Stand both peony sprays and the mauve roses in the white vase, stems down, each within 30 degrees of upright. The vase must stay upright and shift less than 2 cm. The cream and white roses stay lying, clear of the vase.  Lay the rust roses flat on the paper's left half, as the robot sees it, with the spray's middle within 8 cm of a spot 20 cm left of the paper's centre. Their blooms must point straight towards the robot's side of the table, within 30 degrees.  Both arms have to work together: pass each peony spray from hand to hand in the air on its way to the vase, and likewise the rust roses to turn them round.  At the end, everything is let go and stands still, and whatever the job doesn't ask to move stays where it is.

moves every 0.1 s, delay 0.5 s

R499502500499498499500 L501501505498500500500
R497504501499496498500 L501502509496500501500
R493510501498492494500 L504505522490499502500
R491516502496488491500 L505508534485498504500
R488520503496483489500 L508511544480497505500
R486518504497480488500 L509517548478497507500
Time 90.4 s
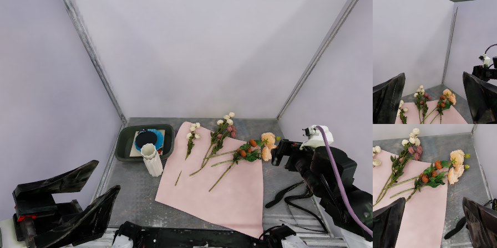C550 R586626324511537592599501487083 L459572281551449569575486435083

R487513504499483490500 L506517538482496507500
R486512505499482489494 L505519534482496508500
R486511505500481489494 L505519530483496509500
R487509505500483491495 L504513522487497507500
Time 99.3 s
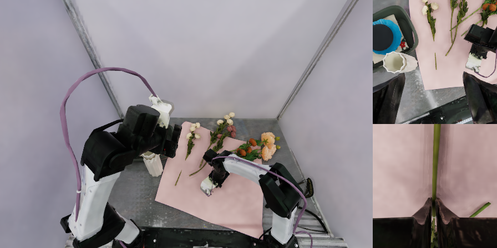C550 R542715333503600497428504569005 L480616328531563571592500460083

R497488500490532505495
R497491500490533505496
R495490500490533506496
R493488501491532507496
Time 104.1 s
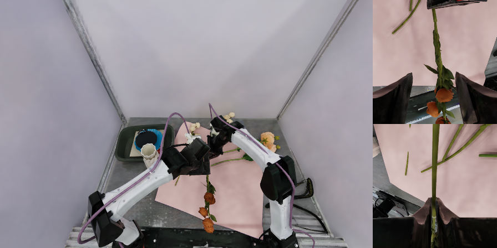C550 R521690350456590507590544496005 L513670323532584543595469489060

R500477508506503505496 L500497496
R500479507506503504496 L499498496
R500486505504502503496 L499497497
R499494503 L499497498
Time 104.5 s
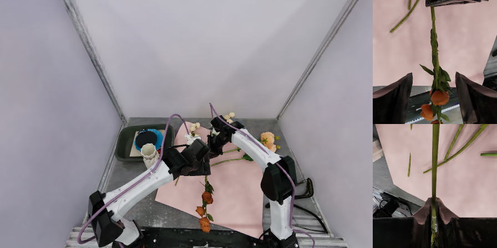C550 R521690350456589507589545493005 L513670323533584543594468490060

R499501501 L500497500
R499505500
R499504500
R500504500 L499502501
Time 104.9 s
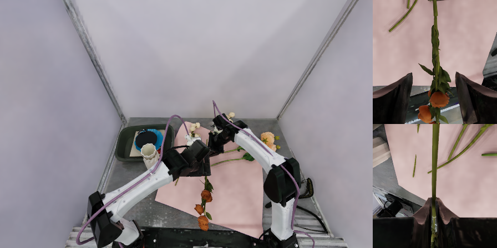C550 R521684352453587514587548492005 L513670322534584543594467490060

R499504500 L499502501
R500504500 L499502501
R499504500
R500504500
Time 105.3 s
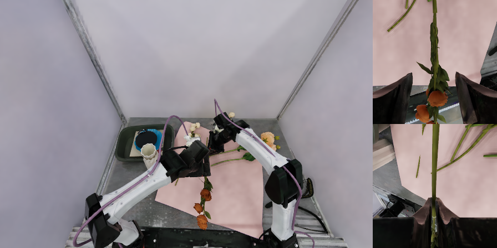C550 R521683352453587514587549492005 L513669322535583544593466490060

R500504500
R500504500
R500503500
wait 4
L501503502
L503506503
L506514507
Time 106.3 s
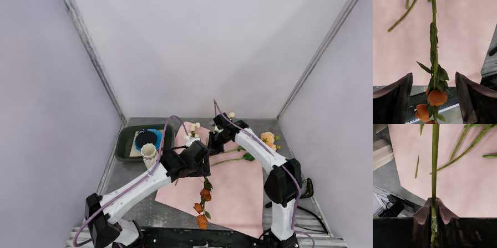C550 R521685352453587514587548492005 L513669322535583544594466490060

L509521511
L513529516499501501493
L516534520499501501493
L516532521500502500491
L514529521
L511520517
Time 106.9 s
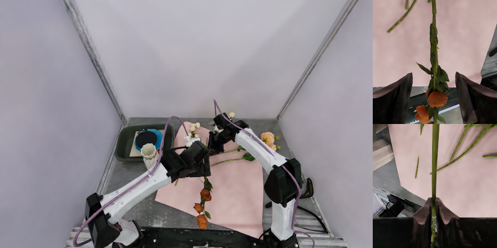C550 R521685352453587513587548492005 L514671323535583544593466490060

L510514513
L507508508500502498460
L504505505499502499460
L502504503499502500461
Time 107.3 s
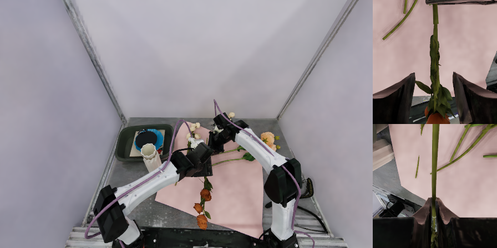C550 R521684352453587514587549492005 L518682327533584543594468490050

L501505503498502500488
L501505503498502500491
L501504503498502500491
L500504502499501501491
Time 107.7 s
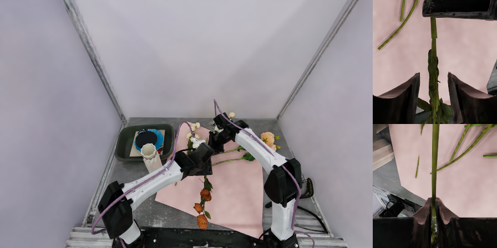C550 R521684352453587513587548492005 L520684329534583545594467490011

R498499499500499500528 L500504501
R497498498500499501528 L499503500
R497498498500499501524 L499502500
R498501499 L499496499
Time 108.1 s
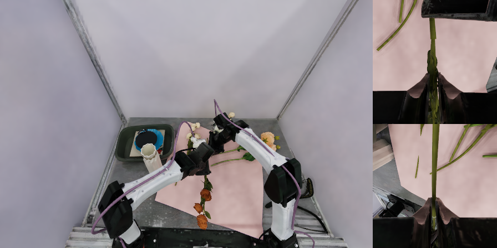C550 R522684352453587514587548492005 L521684330535582544593466489009

L500492499
L500492499
L501492500
R504496500 L501492500
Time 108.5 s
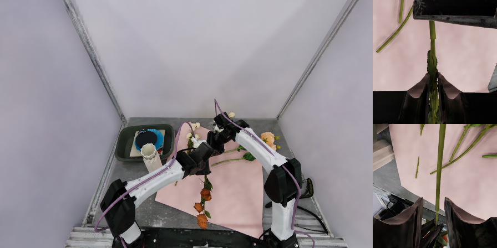C550 R521684352452587513587549492031 L520687330534584542594468489009

R507491499 L501492501
R512481497 L494497503500500500491
R516471495 L487502505499500503491
R518469496 L474510509497499506491
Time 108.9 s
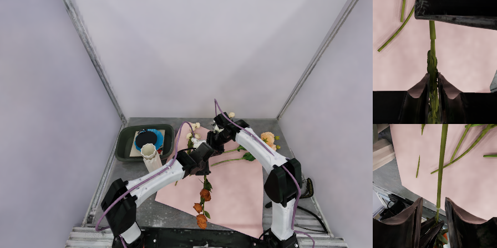C550 R521684352452587513587549492031 L520688330533585542594468490009

R519470496 L465516512496498509491
R516475495 L466518511496498510491
R513482495500503500500 L464524509494499512491
R512487496500505499500 L462529508493499513491
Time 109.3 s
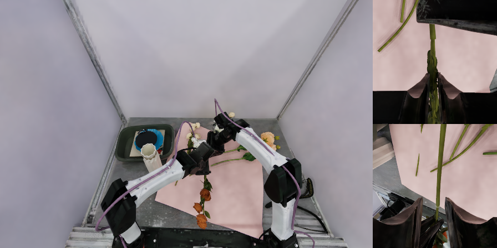C550 R522682351453587512587548492031 L519687331533585542594469489009

R512491498499507499500 L457534509492499515491
R511493499500506499500 L466532506493499513491
R514498500498510497505 L466537504492500514491
R518503501497514496505 L464539503491500515491
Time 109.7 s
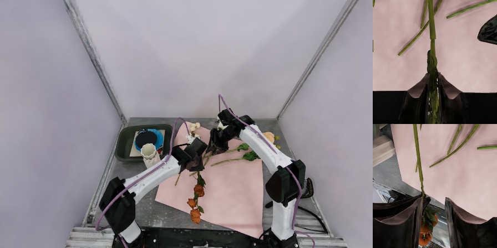C550 R526677351454588512587548491031 L511689336526587542596474493009

R520506503496517495500 L459542505491499516491
R524509505495521494500 L456550507491498516491
R525510509496523493500 L459554506492498516491
R521507508497520494500 L470547502493499513491
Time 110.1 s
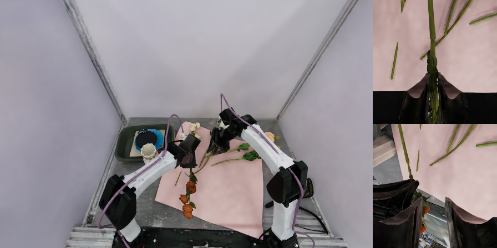C550 R527676351454588512587548488032 L502692340518590540598482495009

R523508509497522493500 L480546508497500509491
R525509510496524493500 L487544514501500506491
R528513510495527491506 L491543520503500504491
R531515510494529491506 L492540523505499504491
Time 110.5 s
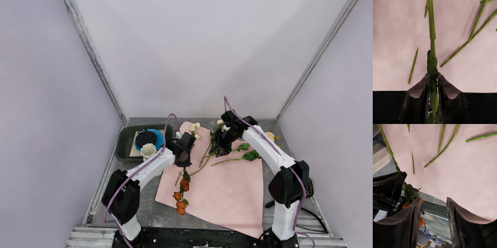C550 R531681351460591512586542472036 L491700344508593535600493497009

R531516510494530490506 L494533520504499503491
R531518509493530490500 L494526515504499503491
R531518509493531489500 L493521508502499503491
R532521509492531489500 L492519503500499503491
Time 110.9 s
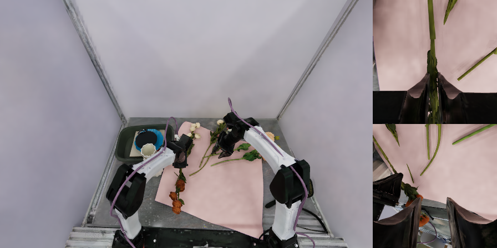C550 R536685352467594512581535453037 L488710347503594535600498497009

R533524507490531489500 L492519499498499504491
R534528505489531488500 L491520496497499504491
R534533503487531488505 L491520495497498504523
R535535501486530487505 L492519496497498504523
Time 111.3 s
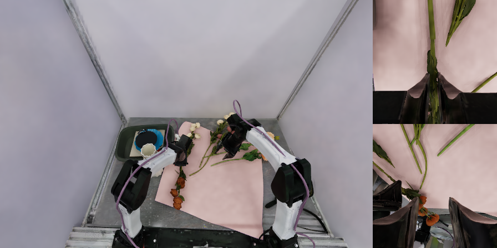C550 R543689354477596512569525432043 L488713353503592540600498497009

R533532500486528488505 L492517495497499504521
R532529499487526488500 L494512497498499502500
R527522499490521490500 L497499497
R523516498492517491500 L498490497
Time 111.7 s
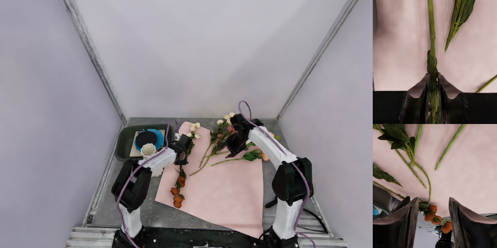C550 R549693357485598512550517415044 L488714354503591541600498496010

R518510499495512493500 L498475494
R515507498496508494500 L498463492
R513506498496505494500 L498459491
R512506497496504494500 L501452495
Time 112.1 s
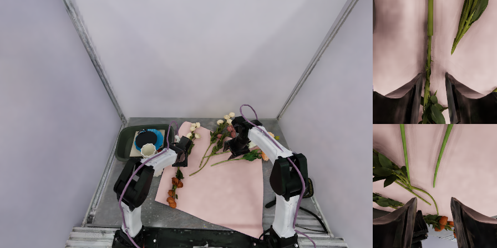C550 R555701358493600503531505405048 L487718353501592539600501497031

R512506497496504494500 L503453497503499498500
R513507497497504494500 L504456497
R511506497497503495500 L504461496
R508504498498502497500 L504465495
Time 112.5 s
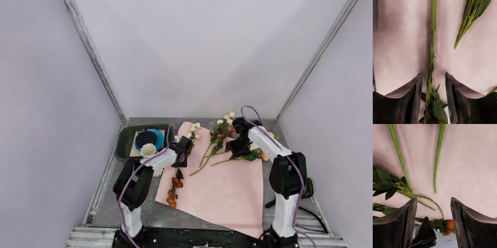C550 R557701358495600502524503403048 L485715351499593537600502497031

R505502498 L504468496
R501501499 L505469496
L505468498502500498500
L506467498503500497500
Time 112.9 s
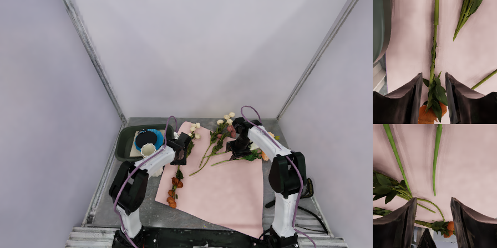C550 R558702358498600500522500402048 L485708351498593537600503497031

L506467498503499497500
L505471498503499497500
L505474498503499497500
L506476498503499497500
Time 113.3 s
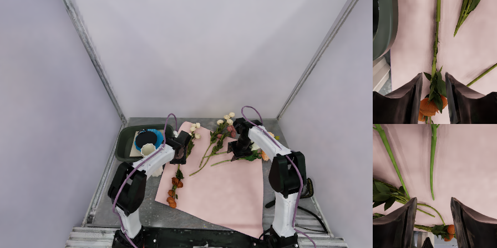C550 R560703357500600499521499402048 L484705351498593536600504497031

L506477498503499497500
L506477499504499497500
L506477499504499497500
L506479500504500497500
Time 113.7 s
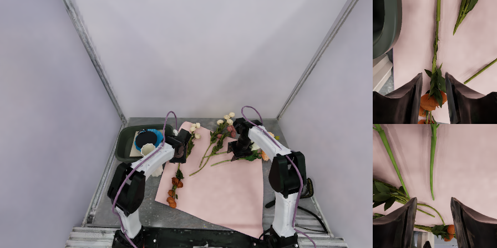C550 R560703357500600499521499402048 L484702351497593536600504497031

L506486499502500498500
L504496498
L501504497
L499506498
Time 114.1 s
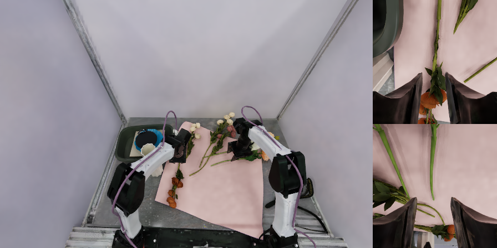C550 R560703357500600499521499402048 L484700351498593537600503498031

L499505499
L500505500
L500505500
L500505500
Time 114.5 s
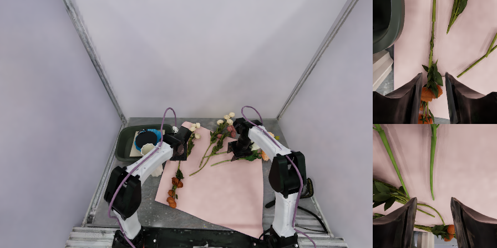C550 R560703357500600499521499402048 L486695351500592540600501498031

L500505500
L500505500
L500505500
L500504500
L500503500
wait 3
R500503500
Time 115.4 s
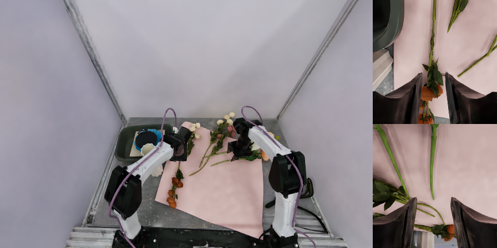C550 R560703357500600498521499402048 L486696350499592539600501498031

R500506501
R501514501500500500487
R501523501499501499487
R502531500499501499479
R502535500499501499488
R502533501500501499492
R502529502
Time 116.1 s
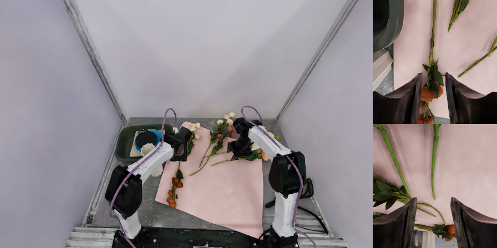C550 R560703358499600500521500402045 L486696350499592539600502498031

R502524503
R502521501
R502516501
R503513499
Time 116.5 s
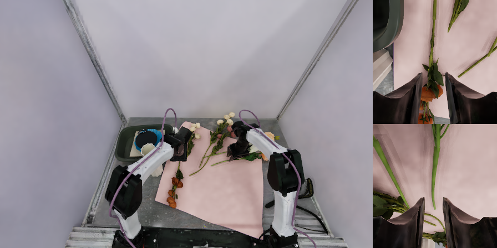C550 R560712358500600498520498402025 L486696350499592539600502498031

R503509499
R503507497
R503506497498501499474
R504505496498501499474
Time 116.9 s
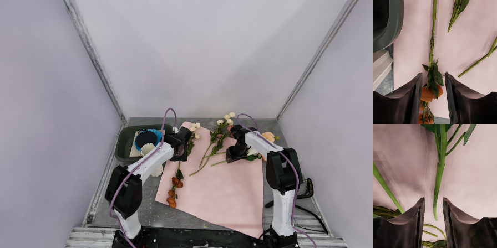C550 R559718359499600499520499402025 L486696350499592539600501498031

R504505495498501499485
R504505495
R504505495
R504504495
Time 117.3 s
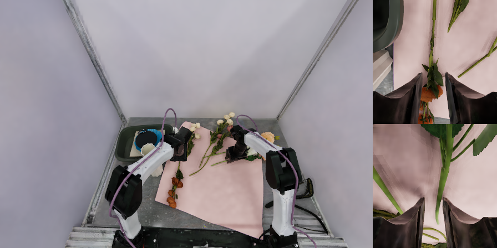C550 R559719360499600500520501402015 L486696350499592539600501498031

R503501495
R503499495
R503491495
R504483495
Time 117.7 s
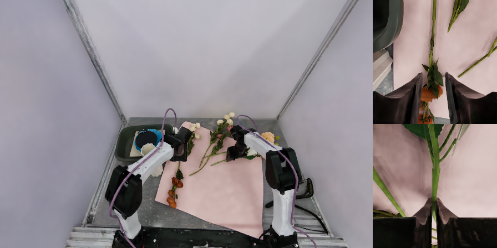C550 R559719360499600500520501402003 L486696350499592539600501498031

R503469495499499499497
R502456495
R498445498506495500497
R494439497510492502497
R490441491515487503497
R486445488519483503497
R483454485520479504497
R478460488522477504497
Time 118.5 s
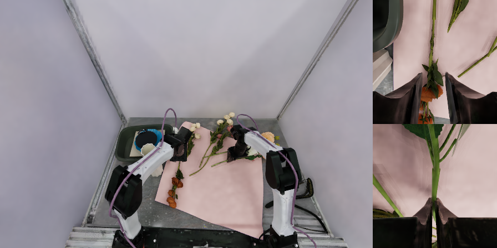C550 R560715358500600497520497402003 L486696350499592539600501498031

R476462494524476505497
R476462496525476506497
R475460497526476507497 L502496501501501498500
R474458497527476507497 L505493502502502496500
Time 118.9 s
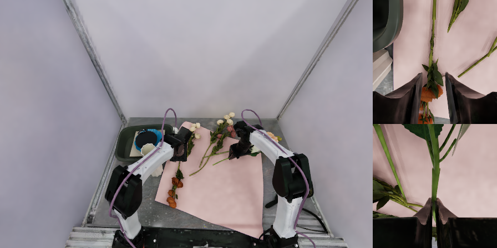C550 R559703353498600507531507405003 L486696350499592539600501498031

R473457496527475507497 L512484503503504491500
R472457496527475507497 L518474504505506487500
R473458496527475507497 L524462505507508483500
R474459496526476507497 L528449507510510480500
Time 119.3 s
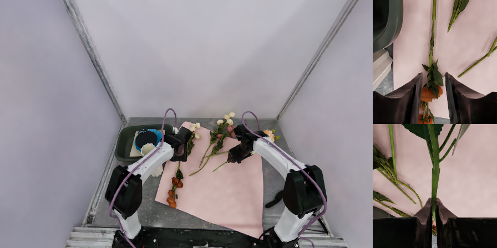C550 R554697348492597521549522416003 L486696350500592539600501498031

R478464500522481507497 L524450509511508482500
R477463500522481507497 L525444510512509481500
R476463498523480507497 L525441510513510480500
R478467498520483506497 L520448508512509483500
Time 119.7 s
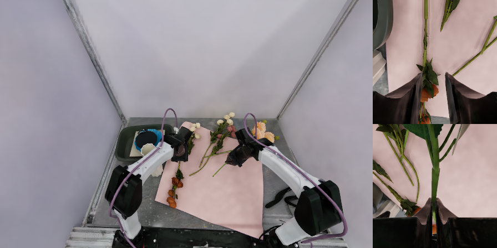C550 R549690344482592536564538433003 L490696350508592537600494495031

R477462496522482507497 L520442508513510482506
R476459497523481508497 L520437507514510481506
R479464497521483507497 L517443507513509484500
R477461496522481507497 L517438505514510483500
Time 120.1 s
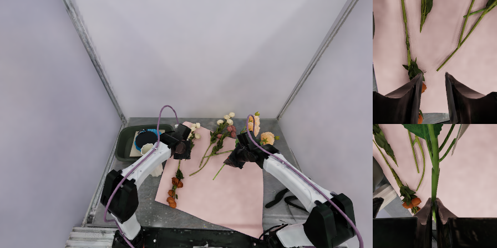C550 R545685342473586544572548450003 L496687350524588540597479488031

R476459495523480508497 L517435502515511482500
R478463496521482507497 L514442502513510484500
R476460494522481508497 L514437500515511483506
R475458493524480508497 L514433498516512483506
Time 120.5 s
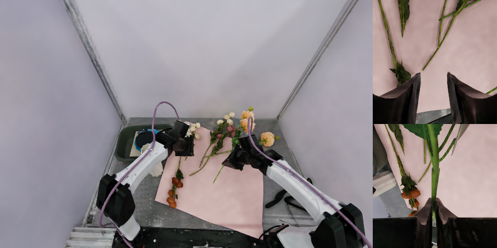C550 R542681339464579549576555466003 L502678350539582542592467479036

R478462494521482508497 L512440498515510485500
R477459493523481508497 L511435496516511484500
R476457492524480509497 L511432494517512483500
R478460493522482508497 L509439495515510486500
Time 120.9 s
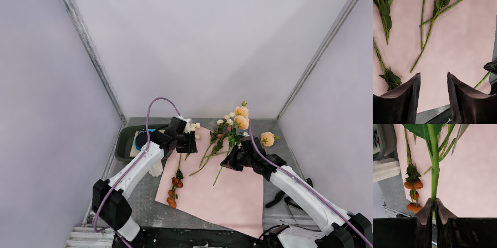C550 R538676336455573552578560483003 L506668350552574543586458470038

R477458491523481508497 L508434492517511485508
R476455490524480509497 L508431489518512484508
R478459491522482508497 L506439489516511486506
R478458490523481509497 L505436488517512486505
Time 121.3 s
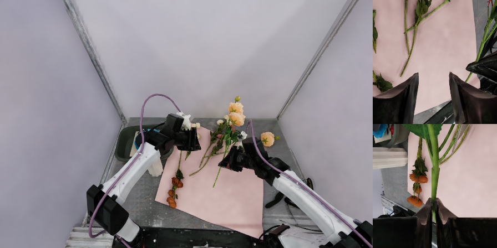C550 R535672334446565553578563501003 L509658348563565543577451460042

R479459490522482509497 L503437487517511487505
R480460489522482509497 L502440486517511487500
R482463491519485508497 L501449489515509489500
R484464492518486508497 L500451489515508490505
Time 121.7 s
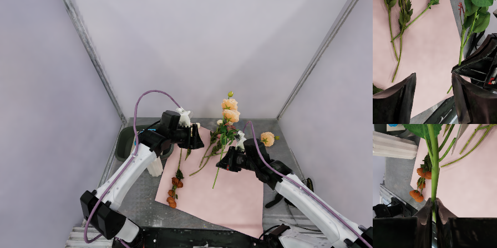C550 R530667331436557552574564520003 L511648345573554541568446451050

R485465493517487507497 L500454491514507491505
R485465492517488507497 L499456491513507491500
R486465493517489507497 L498456491513506492500
R486465493516490508497 L497457491513505492500
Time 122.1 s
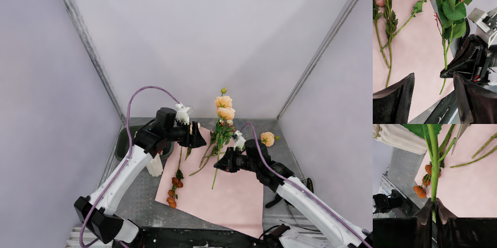C550 R527663329429550549569563535003 L513639342581545538559444442054

R488465494515491508497 L497460491513505493500
R488466494515491508497 L497462491513504493500
R488467494515491508497 L497462491512505493500
R488467493515491507497 L497462492512504493500
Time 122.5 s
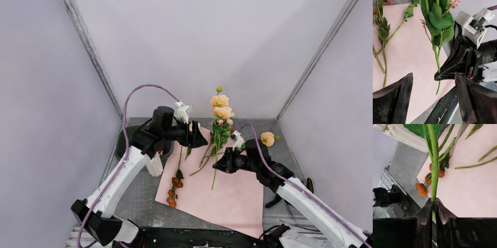C550 R526662327425548546566562543003 L514635341584541536554444437059

R489468494514492507497 L497465493512504494500
R490470494513493507497 L496467495511503494500
R491470496512494507497 L496469495511502495500
R492471496512494507497 L496469496510502495500
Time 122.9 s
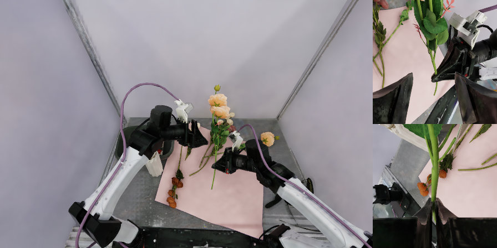C550 R524660327423545545563561547003 L514631339586537535551444434059

R492471496511495507497 L496470496510502495500
R492472496511495507497 L496470496510502495500
R493474497510496506497 L496474496509501496500
R494480499508497504497 L497482497507501497500
